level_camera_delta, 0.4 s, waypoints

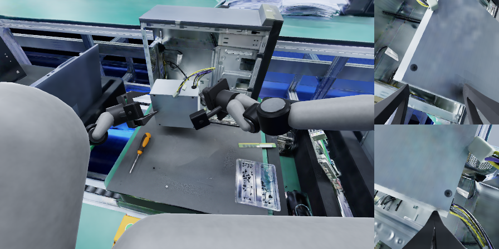R 48 334 473, -55 33 77, -39 -91 11, 0. L -116 371 476, 79 8 61, 30 82 -49, 61. Base. Camera 507, 0 70 71, 100 0 0

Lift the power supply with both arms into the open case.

R506504517511501496500 L507504523514503497499
